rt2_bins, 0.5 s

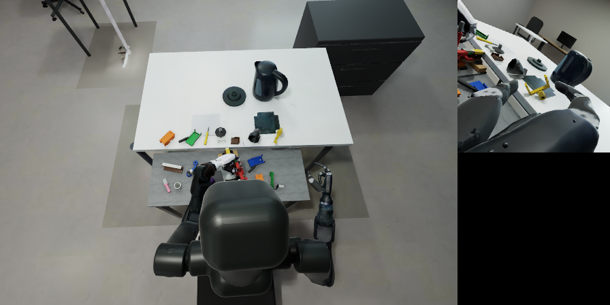R 353 -359 156, 75 66 -3, 58 -64 51, 44, tips 0 95 168, -4 159 182, -10 98 117, -31 99 119, -48 100 120. L 405 -24 53, -34 -61 -71, 88 -47 -2, 17, tips -7 114 157, -7 158 166, 8 110 110, 33 113 109, 41 114 111. Camera 40 24 1092, 40 1 -92, -2 -100 -2

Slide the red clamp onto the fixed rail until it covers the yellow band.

0 128 128 128 128 128 128 111 128 128 128 128 128 128 128 128 128 128 128 128 128 128 128 128 128 129 128 127 128 255 128 128 128 128 128 128 128 128 128 128 128 128 128 128 128
